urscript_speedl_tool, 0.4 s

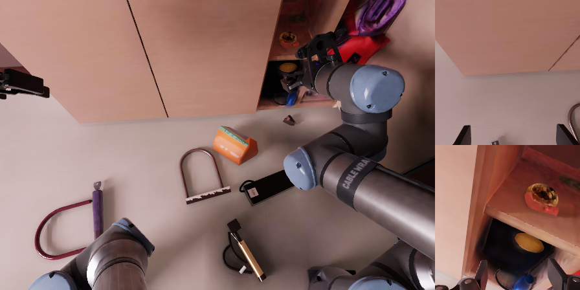R 226 479 504, -15 61 78, 88 -29 38, 66. L -388 346 307, 3 88 47, 100 -3 0, 88. Camera 754, -1 88 48, 100 1 0

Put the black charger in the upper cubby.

speedl(in_tool([-0.167, -0.133, -0.041, 0.49, -0.20, -1.00]), a=5) # right
rq_move(62) # right
speedl(in_tool([0.000, 0.000, 0.000, 0.00, 0.00, 0.00]), a=5) # left
rq_move(0) # left
